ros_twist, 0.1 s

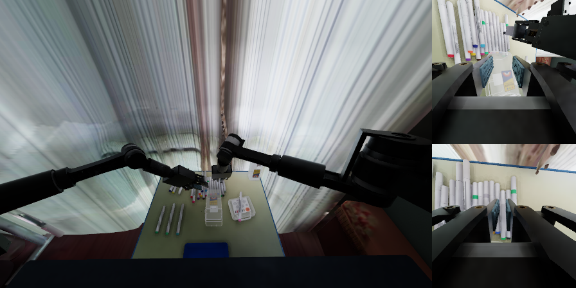R 610 -18 66, 40 3 -91, 8 -100 0, 11. L 515 68 142, 25 -55 -80, -1 -83 56, 34. Base. Camera 108 1 739, 78 0 -63, -1 -100 -1

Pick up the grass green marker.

right_twist: {linear: {x: 0.022, y: -0.011, z: -0.094}, angular: {x: 0.00, y: 0.00, z: 0.00}}
right_gripper: {position: 0.003}
left_twist: {linear: {x: 0.000, y: 0.000, z: 0.000}, angular: {x: 0.00, y: 0.00, z: 0.00}}
left_gripper: {position: 0.036}
cmd_vel: {linear: {x: 0.000, y: 0.000}, angular: {z: 0.00}}
